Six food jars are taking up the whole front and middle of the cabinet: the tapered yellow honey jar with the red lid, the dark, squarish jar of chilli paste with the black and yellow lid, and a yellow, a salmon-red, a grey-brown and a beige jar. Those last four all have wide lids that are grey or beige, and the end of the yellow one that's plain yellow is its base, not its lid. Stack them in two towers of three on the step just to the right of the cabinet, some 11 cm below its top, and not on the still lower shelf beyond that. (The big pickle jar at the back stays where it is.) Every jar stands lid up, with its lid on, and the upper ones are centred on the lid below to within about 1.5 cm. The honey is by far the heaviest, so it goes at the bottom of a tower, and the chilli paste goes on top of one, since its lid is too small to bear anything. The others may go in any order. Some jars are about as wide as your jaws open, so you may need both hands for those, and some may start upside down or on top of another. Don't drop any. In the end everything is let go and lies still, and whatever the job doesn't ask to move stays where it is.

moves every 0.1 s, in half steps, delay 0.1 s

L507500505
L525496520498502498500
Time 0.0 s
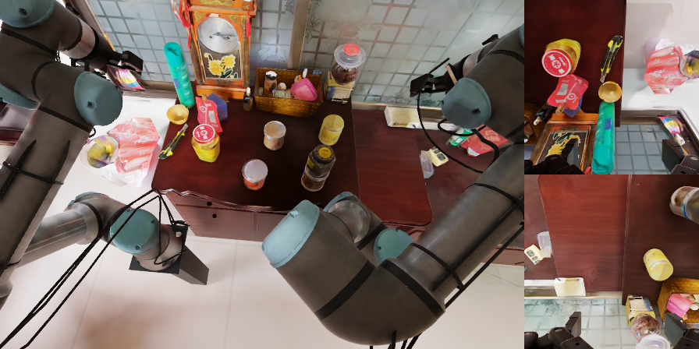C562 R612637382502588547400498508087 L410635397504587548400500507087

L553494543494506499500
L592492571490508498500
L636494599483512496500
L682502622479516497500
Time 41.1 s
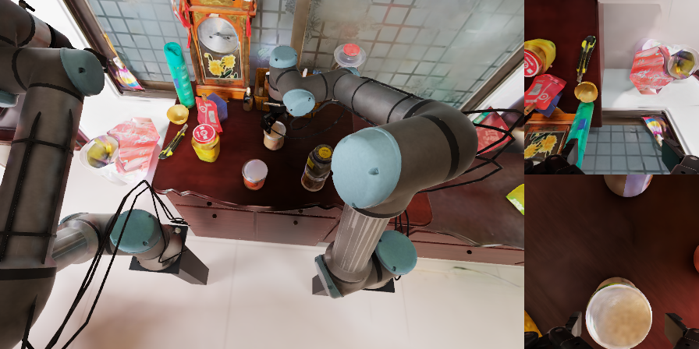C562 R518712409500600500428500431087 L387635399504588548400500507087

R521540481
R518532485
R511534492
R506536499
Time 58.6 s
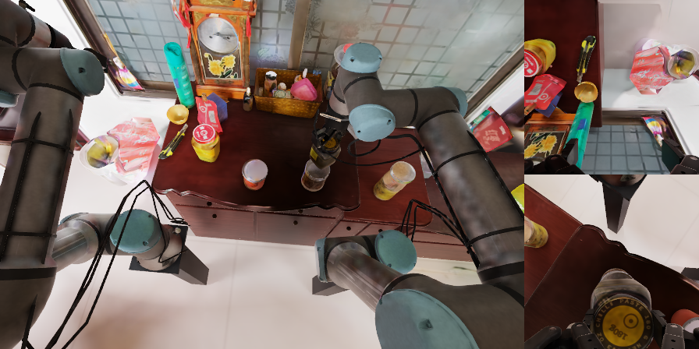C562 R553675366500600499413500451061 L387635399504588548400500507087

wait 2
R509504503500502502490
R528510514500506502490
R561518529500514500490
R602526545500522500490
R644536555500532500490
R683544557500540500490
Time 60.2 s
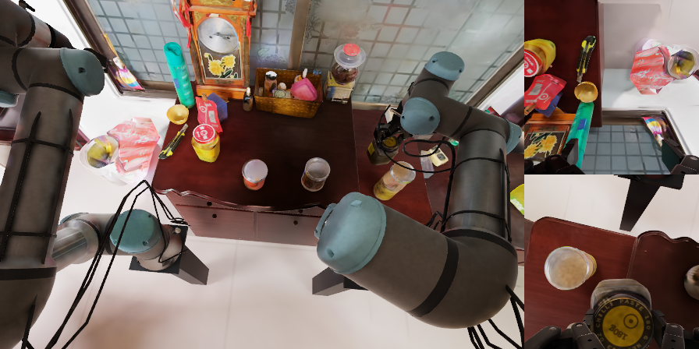C562 R608687375500600500401500490061 L387635399504588548400500507087

R655540444500534500490
R616530454498526500490
R576522466498518502490
R545514479498510502490
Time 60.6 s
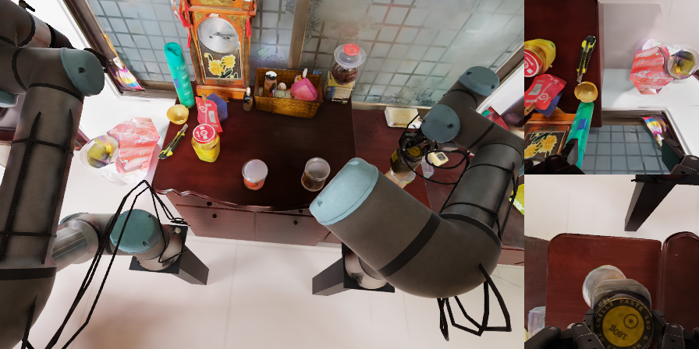C562 R628692370500600500400500504061 L387635399504588548400500507087

R523508489
R511506494
R506504497
R502504498
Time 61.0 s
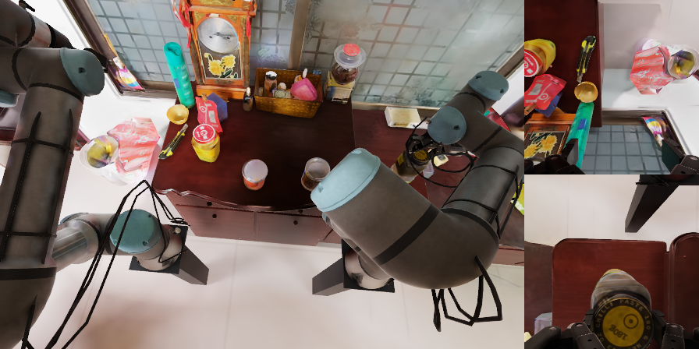C562 R632693368500600500400500508061 L387635399504588548400500507087

hold
hold
hold
hold
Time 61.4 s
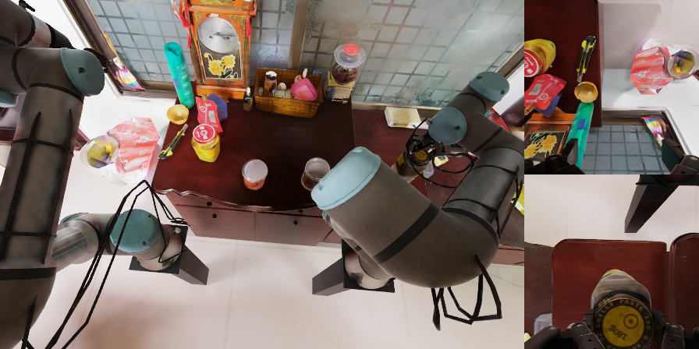C562 R632693367499600500400499508061 L387635399504588548400500507087

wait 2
R500500502
R500502502
R500504502
R500506500
R500508500
R500508500
R500508500
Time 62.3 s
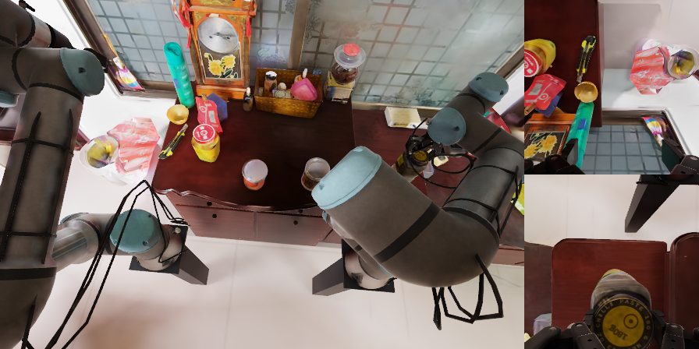C562 R632694368499600500400500508061 L387635399504588548400500507087

R500508500
R500508500
R500510500
R500510500
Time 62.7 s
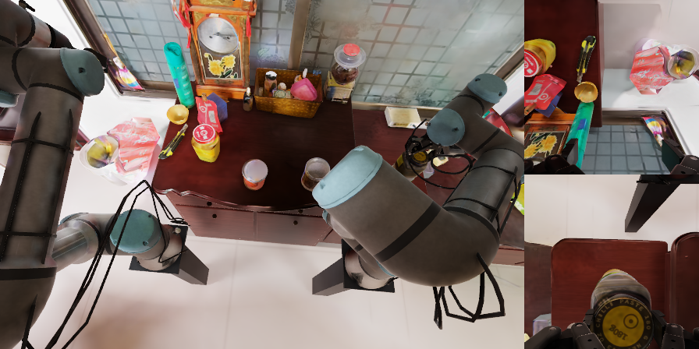C562 R632695368499600500400500508061 L387635399504588548400500507087

R500510500
R500508500
R500508500
R500508500
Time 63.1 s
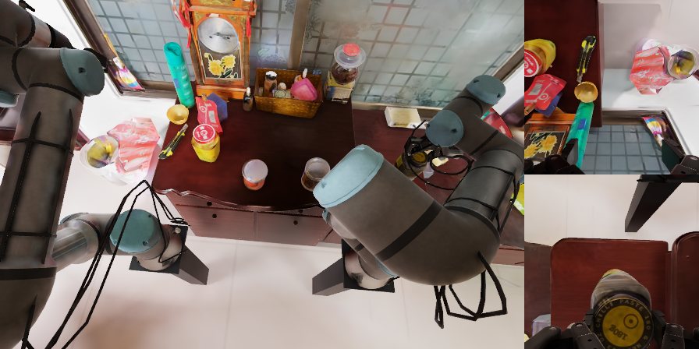C562 R632696368500600500400500508061 L387635399504588548400500507087

R498510498
R500500500
hold
R500498500
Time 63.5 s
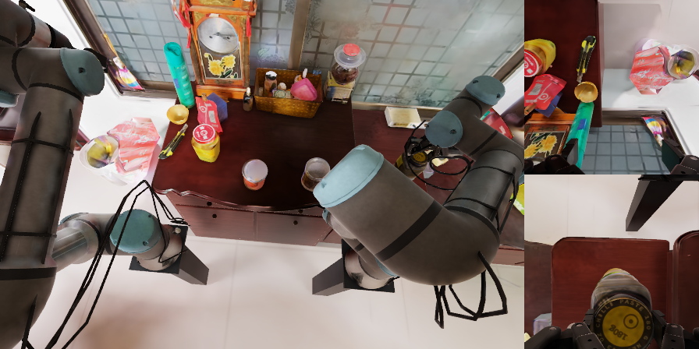C562 R632696368500600500400500508061 L387635399504588548400500507087

R500496500
R500494500
R500494500
R500494500
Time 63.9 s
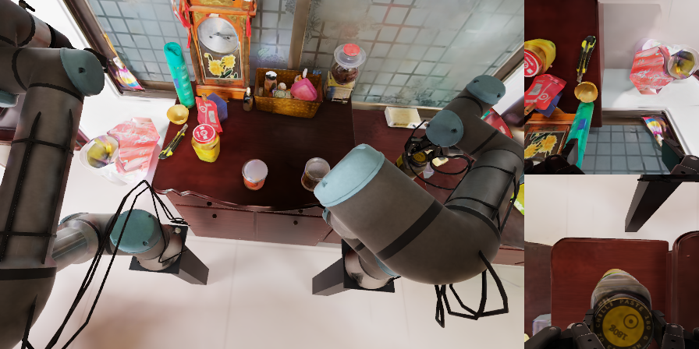C562 R632696368499600500400500508061 L387635399504588548400500507087

R500496500
hold
R500498500502500500526
R500498500502500498526
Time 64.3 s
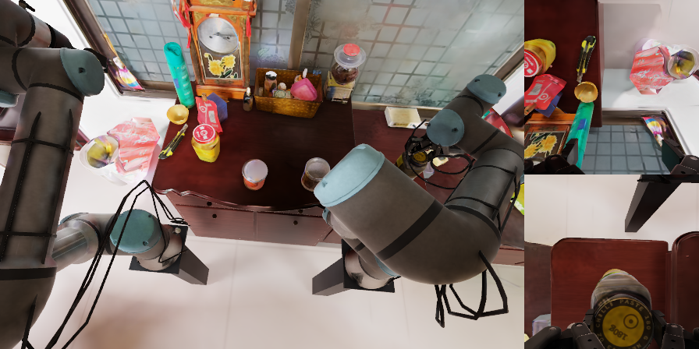C562 R632696368499600499400499508061 L387635399504588548400500507087

R500496500502500498526
R500498500500500500526
R500476498500500500522
R498454498500500500505
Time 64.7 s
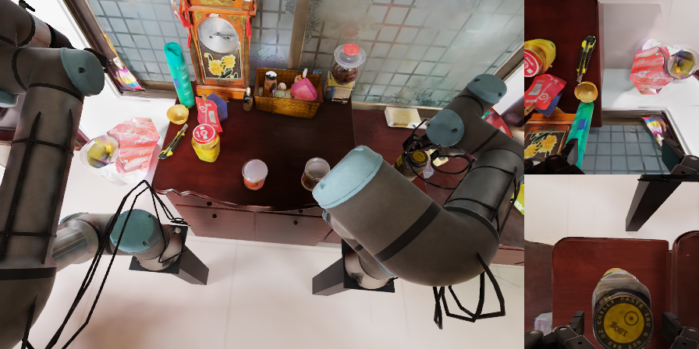C562 R632695368500600500400500508084 L387635399504588548400500507087

R500434498
R500422500
R500430500
R500440500
